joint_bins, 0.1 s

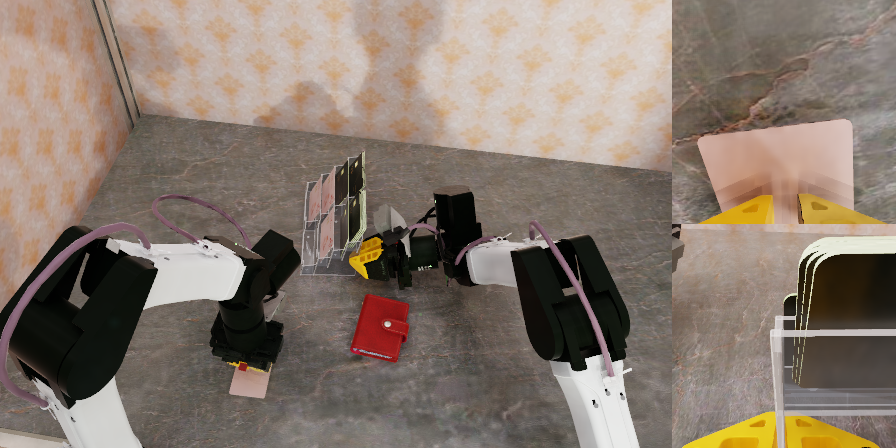R joints 25 147 98 14 -70 -34, 437 72 44, -14 97 -20, 99 15 1, 2. L joints -20 95 50 -44 0 -19, 241 202 13, 1 1 -100, -7 -100 -1, 10. Camera -193 -1 868, 64 11 -76, 17 -99 0

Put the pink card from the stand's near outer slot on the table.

128 128 128 128 128 128 0 128 128 128 128 128 128 30
